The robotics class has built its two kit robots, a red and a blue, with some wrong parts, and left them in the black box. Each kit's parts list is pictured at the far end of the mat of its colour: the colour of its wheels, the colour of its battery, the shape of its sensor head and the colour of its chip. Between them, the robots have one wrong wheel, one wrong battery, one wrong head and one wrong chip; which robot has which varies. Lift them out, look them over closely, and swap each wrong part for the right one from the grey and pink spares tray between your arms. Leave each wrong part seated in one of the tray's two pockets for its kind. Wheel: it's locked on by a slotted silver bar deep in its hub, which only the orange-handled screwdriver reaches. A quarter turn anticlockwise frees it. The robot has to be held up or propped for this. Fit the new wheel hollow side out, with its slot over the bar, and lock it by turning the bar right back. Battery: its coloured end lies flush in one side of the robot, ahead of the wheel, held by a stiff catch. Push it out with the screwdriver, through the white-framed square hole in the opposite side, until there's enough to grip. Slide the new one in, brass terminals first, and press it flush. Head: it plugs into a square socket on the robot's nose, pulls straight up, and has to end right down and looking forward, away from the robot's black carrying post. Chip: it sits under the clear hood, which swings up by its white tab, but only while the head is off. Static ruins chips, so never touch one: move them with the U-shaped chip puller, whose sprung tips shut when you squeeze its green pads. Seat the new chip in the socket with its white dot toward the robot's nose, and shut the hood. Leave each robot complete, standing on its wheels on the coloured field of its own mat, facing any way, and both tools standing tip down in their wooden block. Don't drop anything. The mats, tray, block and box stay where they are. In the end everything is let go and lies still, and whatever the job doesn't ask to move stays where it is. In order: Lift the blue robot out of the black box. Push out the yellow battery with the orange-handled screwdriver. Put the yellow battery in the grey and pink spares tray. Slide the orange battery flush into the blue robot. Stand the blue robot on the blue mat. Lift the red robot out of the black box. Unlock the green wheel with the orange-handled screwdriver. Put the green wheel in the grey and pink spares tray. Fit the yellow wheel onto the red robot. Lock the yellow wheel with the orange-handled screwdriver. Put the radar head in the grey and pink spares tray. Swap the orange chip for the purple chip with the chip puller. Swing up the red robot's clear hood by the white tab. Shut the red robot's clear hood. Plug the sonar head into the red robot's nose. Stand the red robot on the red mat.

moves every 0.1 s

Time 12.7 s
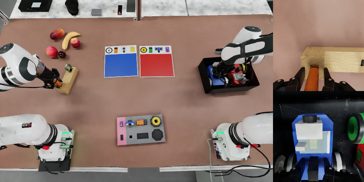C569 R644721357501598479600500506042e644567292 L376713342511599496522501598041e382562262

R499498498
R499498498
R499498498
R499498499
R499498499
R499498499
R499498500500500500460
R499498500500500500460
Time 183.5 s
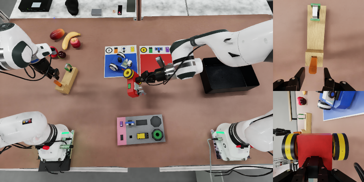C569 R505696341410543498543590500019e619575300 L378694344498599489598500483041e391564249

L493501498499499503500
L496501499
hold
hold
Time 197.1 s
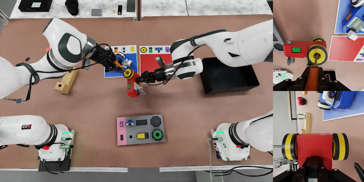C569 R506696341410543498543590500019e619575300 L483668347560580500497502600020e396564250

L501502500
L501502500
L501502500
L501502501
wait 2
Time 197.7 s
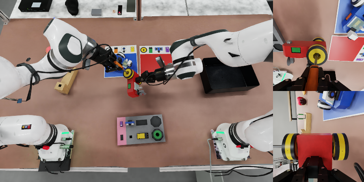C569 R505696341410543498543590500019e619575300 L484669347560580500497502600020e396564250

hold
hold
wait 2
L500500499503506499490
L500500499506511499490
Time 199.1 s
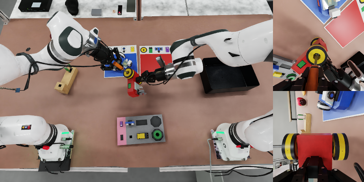C569 R506696342410543498543590500019e619575300 L483669347557581489563464569020e394563258

R499499498 L499500498520543502490
R499499498 L499500498520543502490
R499499498 L499500498520543502490
R499499498 L499501498520542502490
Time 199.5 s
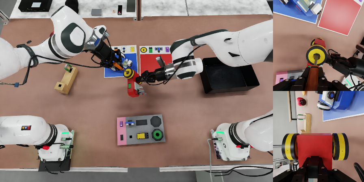C569 R506696342410543498543590500019e619575300 L483669347551585486585454527020e394563262

R499499498 L499501498518539502490
R499499498 L499500498517536502490
R499499498 L499500498513529502490
R499499499 L498500498509522502490
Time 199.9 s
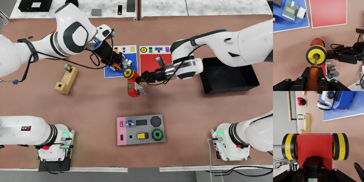C569 R506696342410543498543590500019e619575300 L483670347546588485587453489020e394563263

R499499499 L499500498505514502490
R499499499 L499500498502509502490
L498500498497500502490
L498499498494493502490
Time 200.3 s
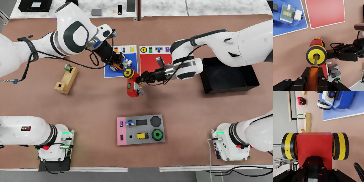C569 R506696341410543498543590500020e619575300 L483669348545588485587453483020e394563264

L498499497491489502490
L498498497490487502490
L496496497492490502490
L495494497494493501490
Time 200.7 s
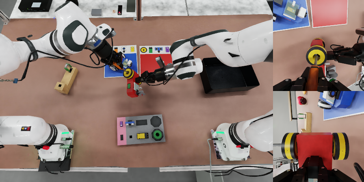C569 R505695341409542497542591500019e619575299 L483669348545588484588453493020e394563264

R501500502 L490485497496496501490
R502501502 L486476497497497501490
R503502503 L484471496497498501490
R504503504 L482469495498498502490
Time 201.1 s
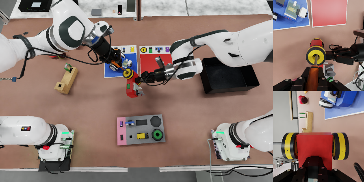C569 R505695340409541497541591500019e619575299 L482666348547587483588452496020e393563263

R504503504 L484475494499498502490
R504503504 L487483493500498503490
R504503504 L489489492499498503490
R503502503 L490493492499498503490
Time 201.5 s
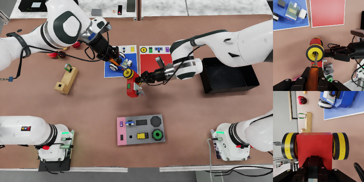C569 R505695341409542497542591500019e619575299 L480661349547587483587452495020e393563260

R502501503 L490494492498498503490
L490495493498497503490
L491495494499498503490
L492496496
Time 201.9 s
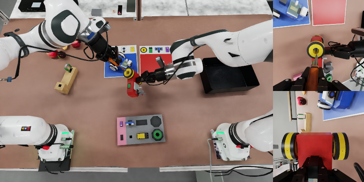C569 R506696341410543498543590500019e619575300 L479660347547587482588452498020e393563259

L493499497
L495502498
L496504499
L498504500
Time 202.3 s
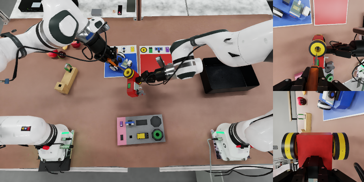C569 R506696341410543498543590500019e619575300 L478659346545588483589454498020e393563257

L500503501
L501501502
L502500502
L502500502
L502500502
L502500502
L502500502
L502500502
L502500502
L502500502
R498502497501496496490 L493500503
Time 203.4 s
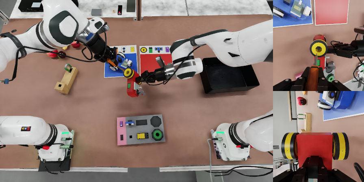C569 R506696341410543498543590500019e619575300 L477660346545588483589454497020e392563257

R496504495502492492490 L485501505500501502490
R491507491502485484490 L465501507501502504490
R486509488503480478490 L448501508501503506490
R481511486504476474490 L430500507501505507490
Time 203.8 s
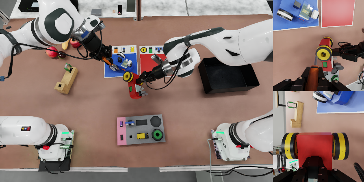C569 R506698339421559484557581514019e618575299 L468660350540590483591458497020e391563257

R477513485506475473490 L416499506501506509490
R477516486507476475490 L408497501502506510490
R482519492506483481490 L433496496502504507490
R482523494506482481490 L434496491502505507490
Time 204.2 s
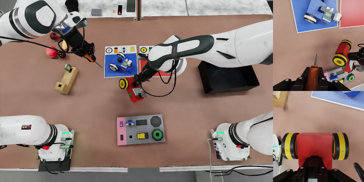C569 R502697334442577474569564534019e615575297 L447660354532593482594466494020e390563256

R483526493508479480490 L430498486502506508490
R482528493510476477490 L418499483502507509490
R478527491513474477490 L411498478502506509490
R476527490515473477490 L409498474502506509490
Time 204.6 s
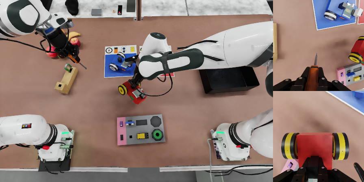C569 R499701331472593475570538561019e606579296 L422661352521596482597476489020e389563250

R476528490517473479490 L410500470502506510490
R478530491518473480490 L413503468503507510490
R481535493516477483490 L417515469502507510490
R485538495513481486490 L421526471502508511490
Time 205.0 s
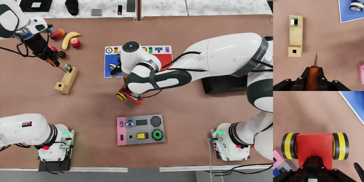C569 R494705327495599489555512582019e597585294 L395662347509598482598488484020e389565243

R489543499508487490490 L435542476501507510490
R494545502504492493490 L448554482502507509490
R498542505502495495490 L464555486501506507490
R499538505501497496490 L473551489501506506490
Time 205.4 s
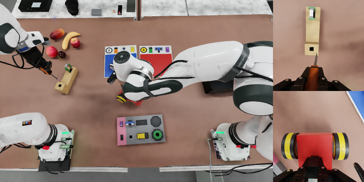C569 R493712327501600494550504587019e591589293 L381675343499599483598497480020e390565241

R498532504501498498490 L482544492500505504490
R497528502 L486540495499504503490
R497523500 L491533496499503501490
R498520499 L493529497
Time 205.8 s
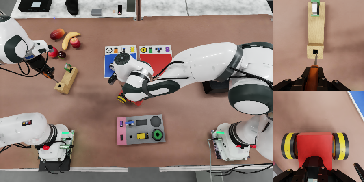C569 R493717328502600494550504587019e589591294 L377687342496599484597501478020e389564246

R498518499 L495519497
R498518499 L495511497
R498518499 L495506497
R498518499 L495503497
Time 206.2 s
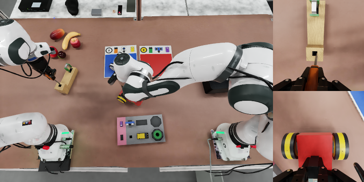C569 R493717328502600495549504587019e589592294 L377691342496599484597500477020e389563249

R498516499 L495502497
R498512500 L496502497
R498506501 L497502497
R499501502 L499501498
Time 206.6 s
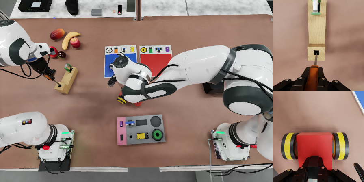C569 R492721327503600495549503587019e587594294 L375691341495598483597501476020e390563249

hold
R502500500
R502500500
R502500500
R502500500
R502500500
R502500500
R502500500
R502500500
R502500500
